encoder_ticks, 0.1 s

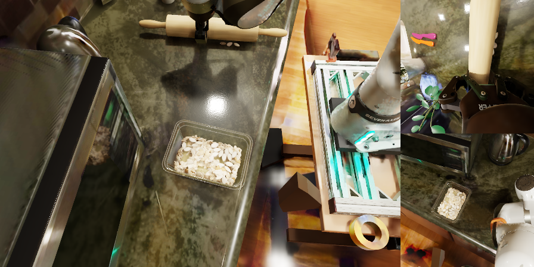R joints -6 1 -11 -140 -38 141 13, 455 -212 32, -4 -41 -91, 3 91 -42, 59. Camera 412 429 606, 5 -46 -89, -100 -8 -1
1978,2063,1921,458,1616,3650,2200,59

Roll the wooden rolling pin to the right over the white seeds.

1966,2035,1909,433,1639,3698,2162,20
